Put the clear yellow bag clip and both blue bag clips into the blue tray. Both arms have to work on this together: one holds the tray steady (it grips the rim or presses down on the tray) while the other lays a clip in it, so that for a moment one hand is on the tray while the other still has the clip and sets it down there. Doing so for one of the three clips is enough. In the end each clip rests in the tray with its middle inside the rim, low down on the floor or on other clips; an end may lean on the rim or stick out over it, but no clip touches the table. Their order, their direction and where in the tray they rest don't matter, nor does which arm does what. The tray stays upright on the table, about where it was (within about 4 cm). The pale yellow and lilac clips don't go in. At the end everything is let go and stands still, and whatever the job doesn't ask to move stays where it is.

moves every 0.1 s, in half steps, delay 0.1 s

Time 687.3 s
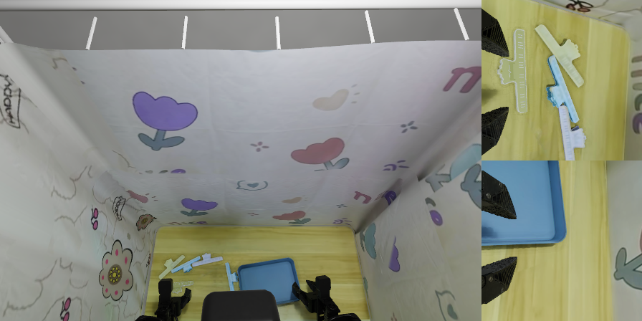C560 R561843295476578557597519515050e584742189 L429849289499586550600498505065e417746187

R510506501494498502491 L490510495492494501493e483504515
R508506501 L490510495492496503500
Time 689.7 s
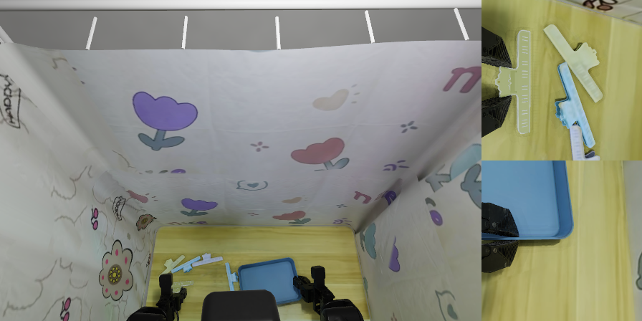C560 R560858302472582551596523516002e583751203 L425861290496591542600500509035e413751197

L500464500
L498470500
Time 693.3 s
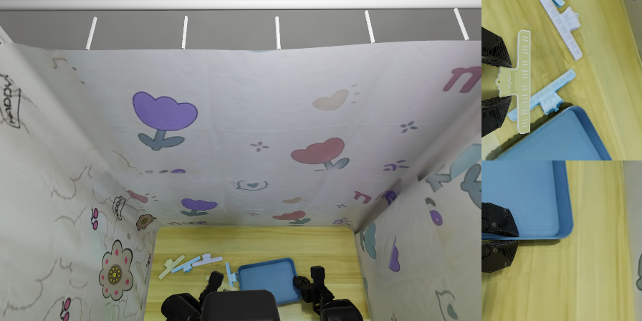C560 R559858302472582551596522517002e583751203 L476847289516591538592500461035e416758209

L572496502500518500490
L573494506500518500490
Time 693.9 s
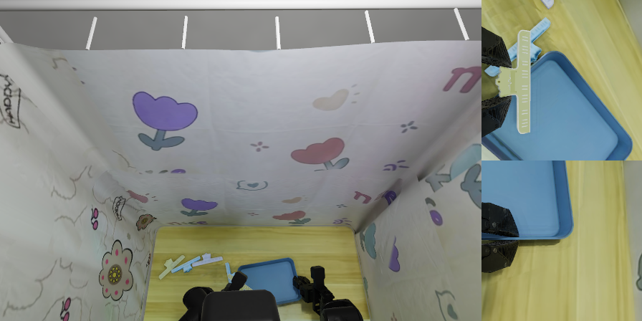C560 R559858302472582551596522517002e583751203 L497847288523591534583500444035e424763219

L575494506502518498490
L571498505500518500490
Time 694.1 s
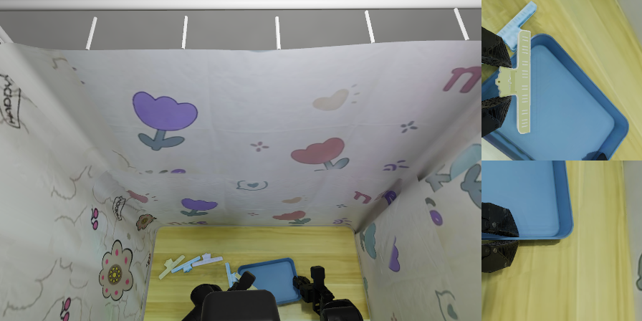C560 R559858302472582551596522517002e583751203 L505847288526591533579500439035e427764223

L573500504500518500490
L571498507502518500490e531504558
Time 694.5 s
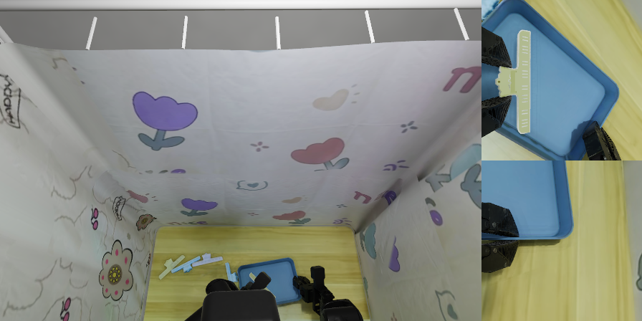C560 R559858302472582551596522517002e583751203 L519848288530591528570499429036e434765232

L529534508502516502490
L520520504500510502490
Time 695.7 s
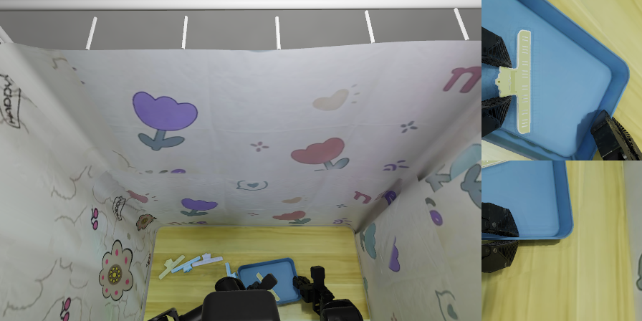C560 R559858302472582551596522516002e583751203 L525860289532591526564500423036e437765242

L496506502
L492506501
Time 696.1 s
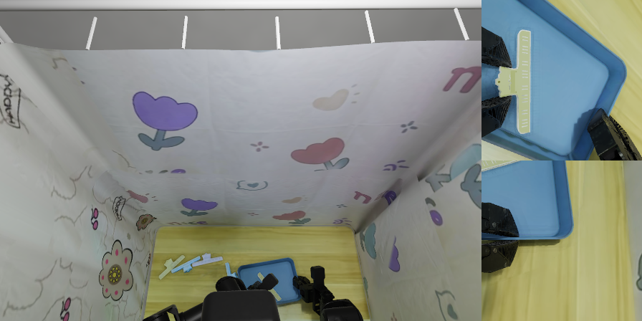C560 R559858302472582551596522516002e583751203 L526860289533591526563499423035e436764244

L492504501
L492504501
L492506501
L492506501
L492504501
L492504501
L492506501
L492506501
L492504501
L492504501500500502516
L492506501500500502516
L492504501500500502514
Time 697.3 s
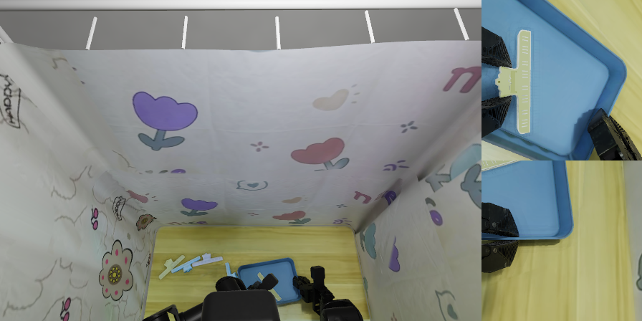C560 R559858302472582551596522516002e583751203 L525860289533591526563500423040e436764244

L498500500500500500507
hold
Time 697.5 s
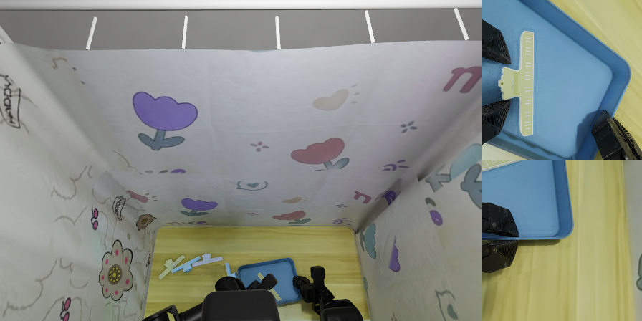C560 R559858302472582551596522516002e583751203 L524861289532591526563500423049e436764244

hold
L504498502
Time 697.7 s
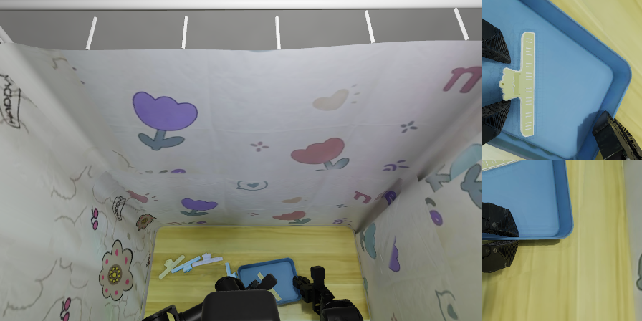C560 R559858302472582551596522516002e583751203 L524861289532591526563500423050e436764244

hold
L494476494
L485452487
L469434482500484500500
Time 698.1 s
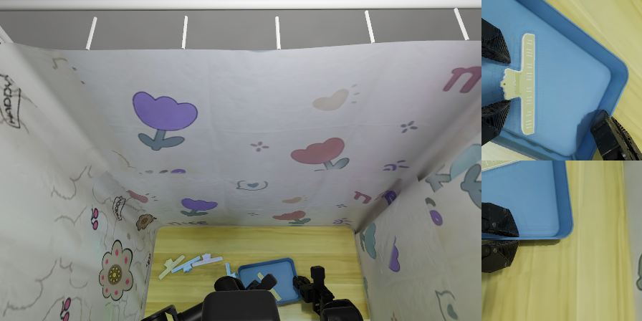C560 R559858302472582551596522516002e583751203 L523857288532591526563500423050e434764243

L457428483500468500500
L445450486498466498500
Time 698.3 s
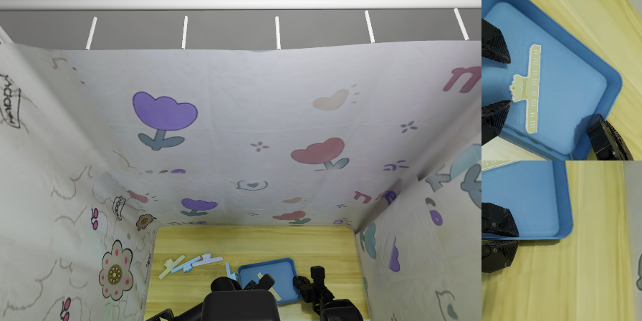C560 R559858302472582551596522516002e583751203 L519850287529591530569501428050e431765238

L434472497498470498500
L440488503498476500500e465494467
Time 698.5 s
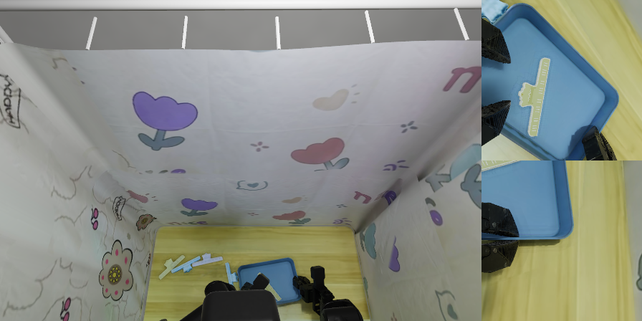C560 R559858302472582551596522516002e583751203 L514845287526591533577501436050e429765231

L442494508500476500500
L433500515500474500500
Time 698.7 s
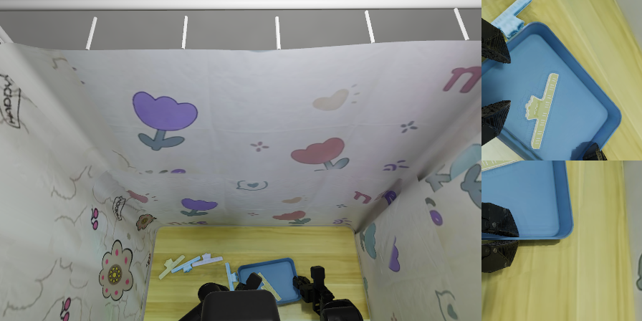C560 R559858302472582551596522516002e583751203 L508844288523591535582500443050e425764228

L439504511498476500500
L439504513500476500500
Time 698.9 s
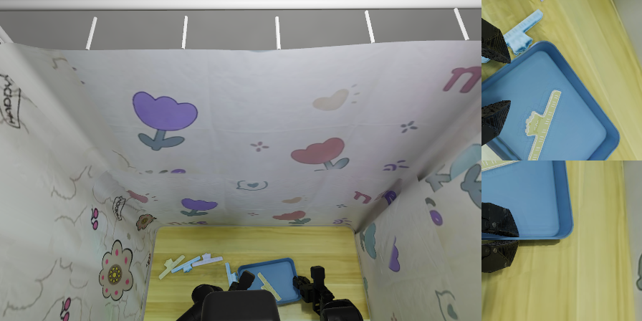C560 R559858302472582551596522516002e583751203 L501844289520591537587500451050e423763225

L435502515500472500500
L437502511498476500500
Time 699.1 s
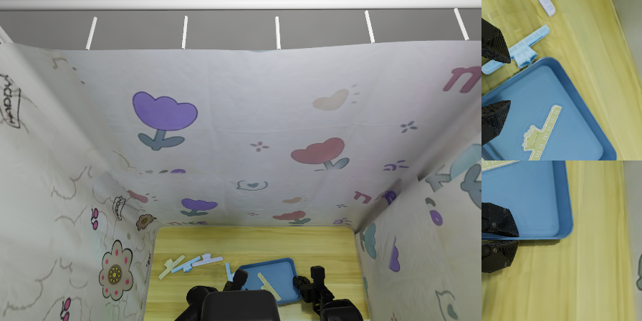C560 R559858302472582551596522516002e583751203 L495844291517591539591500459050e421762222

L439502511498476500500
L431502515500472500500
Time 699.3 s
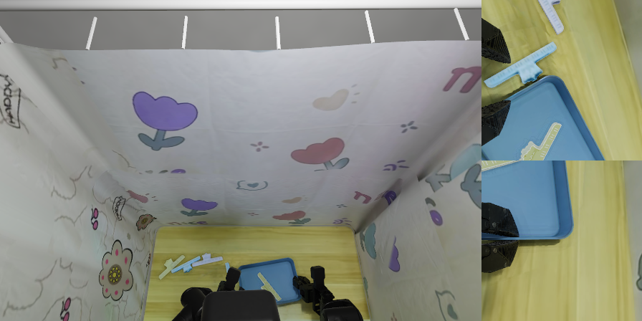C560 R559858302472582551596522516002e583751203 L489844293514591540594500467050e419761219

L441502511500476500500
L439504511498476500500
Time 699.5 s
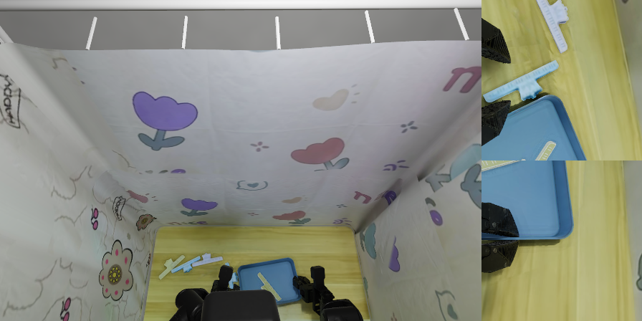C560 R559858302472582551596522516002e583751203 L482844294510591541597500476050e418761216

L433502515498472500500
L437502515500474500500
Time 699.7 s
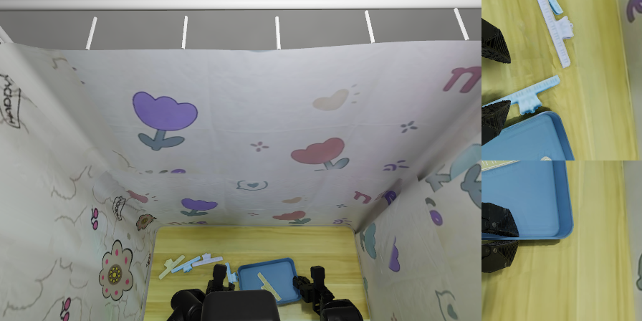C560 R559858302472582551596522516002e583751203 L476845296506591541599500485050e417760214

L441502513500476500505
L435502513500474500505
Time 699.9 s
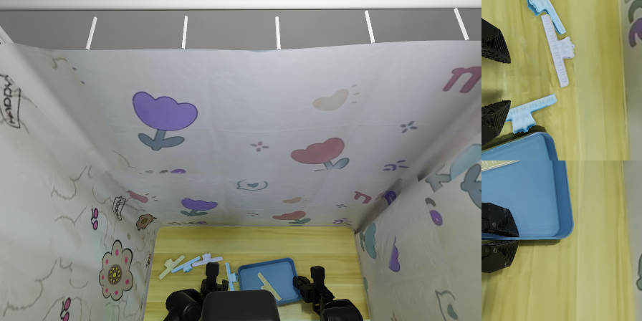C560 R559858302472582551596522516002e583751203 L470845297502591542600500494051e417759212

L441500515500476500500
L441502511500474500500
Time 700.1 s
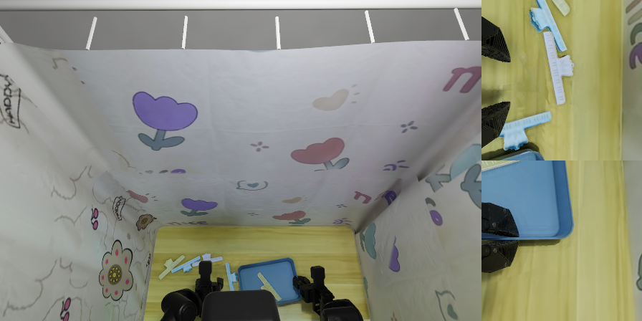C560 R559858302472582551596522516002e583751203 L463845299499591542600500503054e417758210

L435502515500472500500
L439504511498476500500e492496497
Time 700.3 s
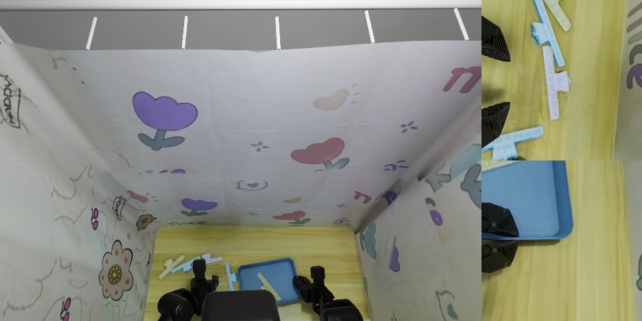C560 R559858302472582551596522516002e583751203 L457844301495591542599500512054e417758209

L439504513498476500500e492498501
L437506517500476500500
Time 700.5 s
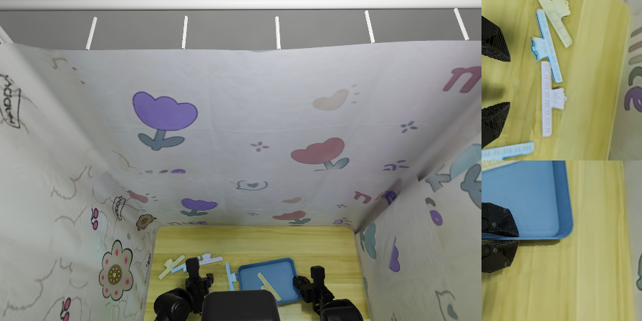C560 R559858302472582551596522516002e583751203 L451845302492591541598500520055e417758208

L443506516500476500500
L466506505498486500500
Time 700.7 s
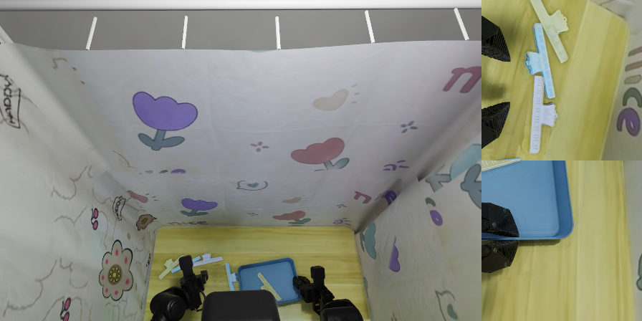C560 R559858302472582551596522516002e583751203 L445845304488591540596500529055e416758208

L478512506500488500500
L483520509500488500500
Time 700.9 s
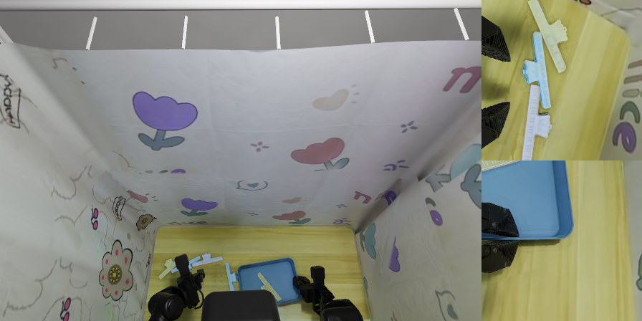C560 R559858302472582551596522516002e583751203 L442846305486591539594500533055e417758208

L485520511500488500500e495504516
L487514511500490500500e491502517
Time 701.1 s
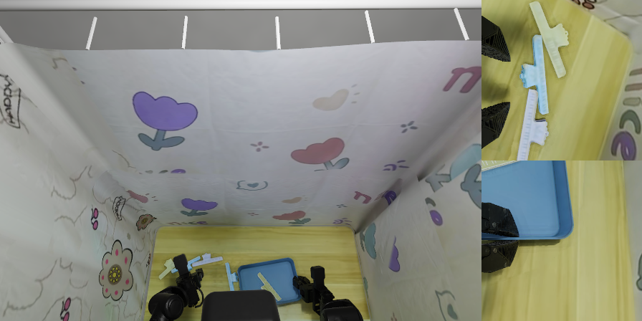C560 R559858302472582551596522516002e583751203 L440848305484591539593500538055e418758209

L488512507500494500500
L492512507500494500500
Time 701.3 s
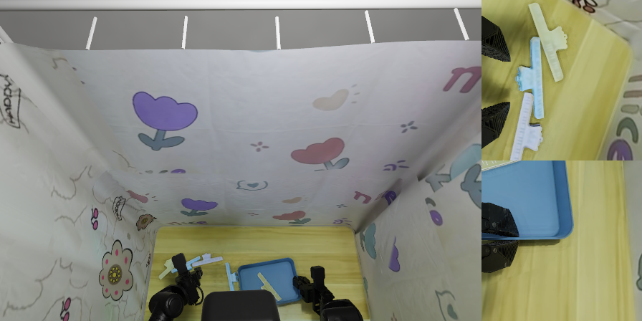C560 R559858302472582551596522516002e583751203 L439849306483591538591500540055e417759210

L492510507500494500500
L492510507500494500500
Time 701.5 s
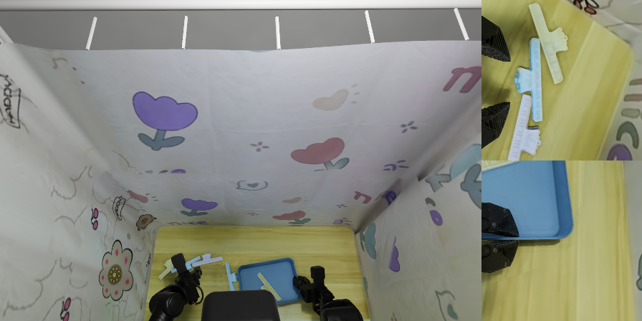C560 R559858302472582551596522516002e583751203 L438850307482591538591500542055e418759211

L490510507500494500500e493502513
L494506506e487500513
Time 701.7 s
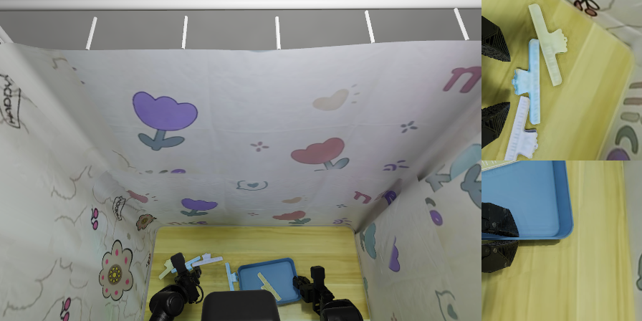C560 R559858302472582551596522516002e583751203 L437851307481591538590500544055e418759212

L496502504
hold
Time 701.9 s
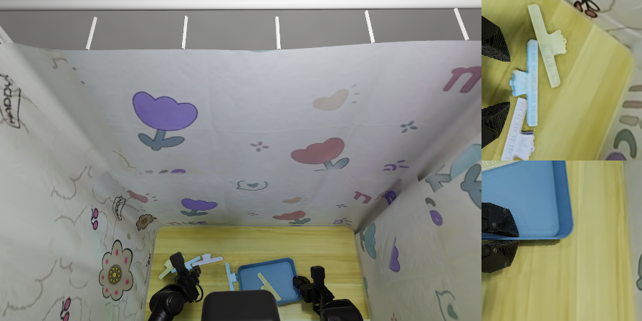C560 R559858302472582551596522516002e583751203 L436852308481591537589500545055e417759213

hold
hold
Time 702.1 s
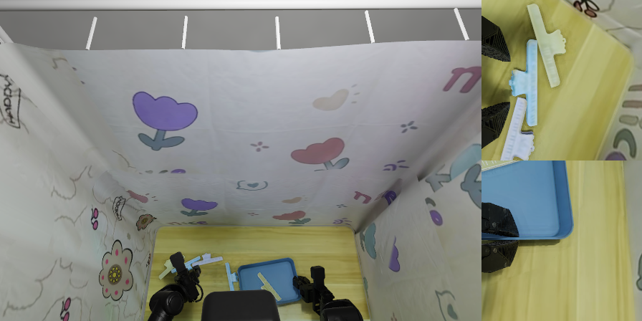C560 R559858302472582551596522516002e583751203 L436852308481591537589500545055e417759213

L497526508
L491550519
L493544517
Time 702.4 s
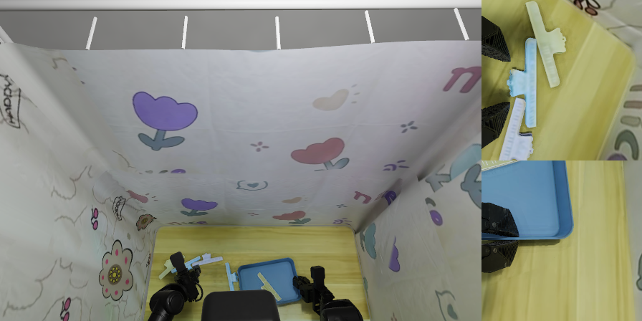C560 R559858302472582551596522516002e583751203 L436855309481591538589500545055e417760214

L497526512
L500512506500500500460
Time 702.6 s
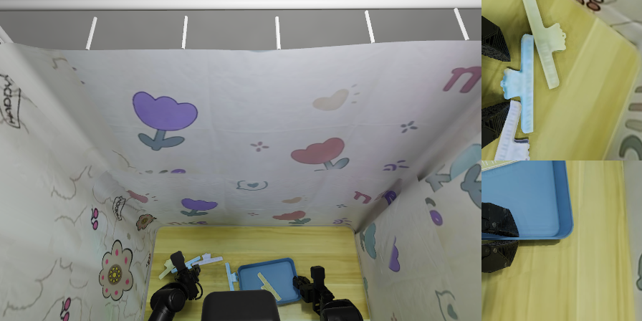C560 R559858302472582551596522516002e583751203 L435859311481591537589500545055e418761217

L500504502500500500460
L502500502500500500460
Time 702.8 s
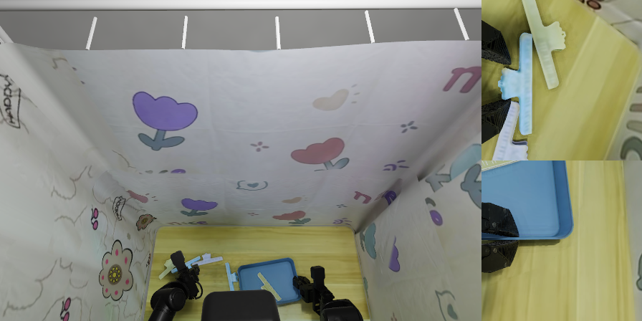C560 R559858302472582551596522516002e583751203 L435860311481591537589501545041e418761218

L502500502500500500465
L502500500500500500465
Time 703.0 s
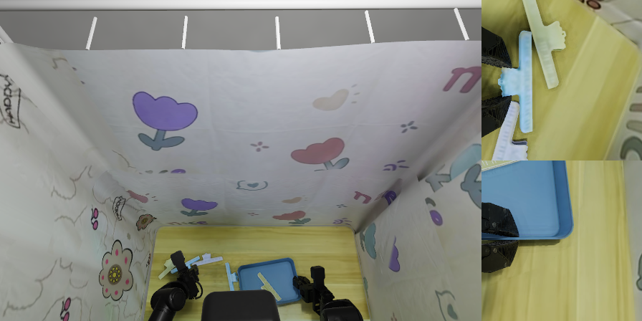C560 R559858302472582551596522516002e583751203 L435860311481591537589501545035e418761218

L502500500500500500465
L502480500
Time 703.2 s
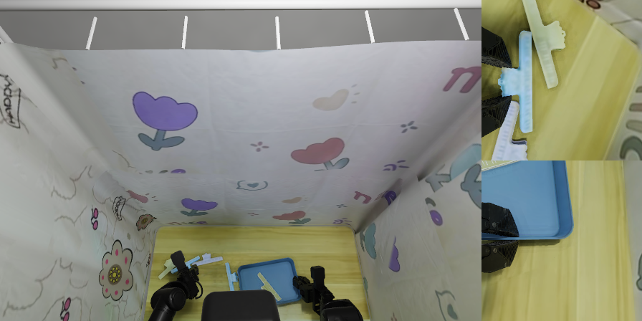C560 R559858302472582551596522516002e583751203 L435860311481591537589501545035e418761218

L502460500e477492494
L498440502e471488490
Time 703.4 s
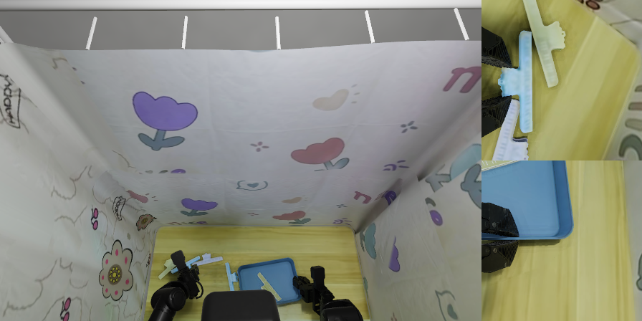C560 R559858302472582551596522516002e583751203 L435858311481591537589501545035e417761217

L498430500
L500456500
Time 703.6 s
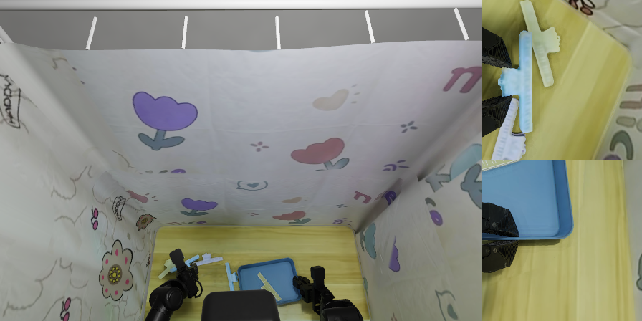C560 R559858302472582551596522516002e583751203 L435851311481591537589501545035e415760217

L496486500
L496500496
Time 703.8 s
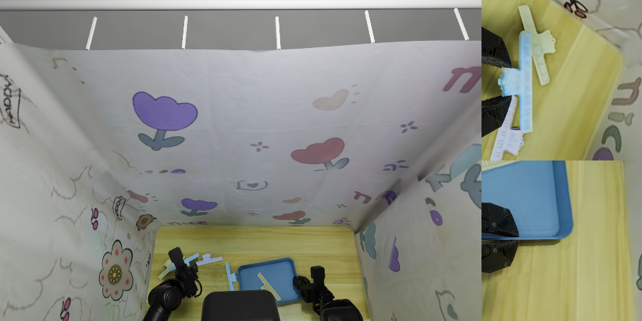C560 R559858302472582551596522516002e583751203 L435847312481591537589500545035e414759216

hold
hold
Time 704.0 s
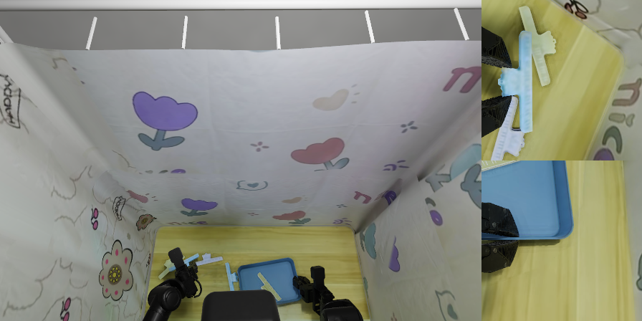C560 R559858302472582551596522516002e583751203 L435848311481591537589500545035e414759215

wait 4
L530500496500514500490
L562500491500530500490
L552498494500524498490
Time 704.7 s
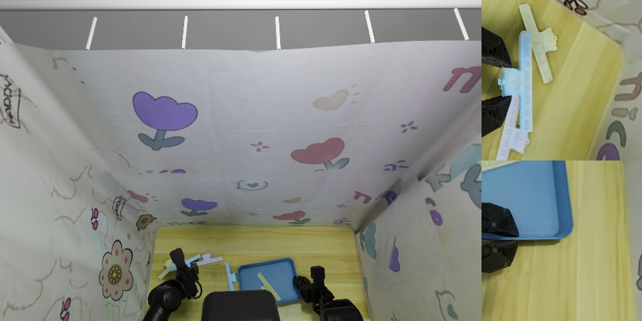C560 R559858302472582551596522516002e583751203 L438848310483591538592501539035e413759216

L548496498500518500490
L562498495502522500490
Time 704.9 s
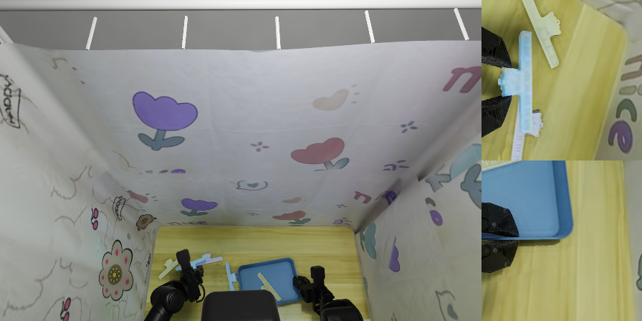C560 R559858302472582551596522516002e583751203 L443848309486591539595501531035e412759216

L576498492502526498490
L575498490500526498490
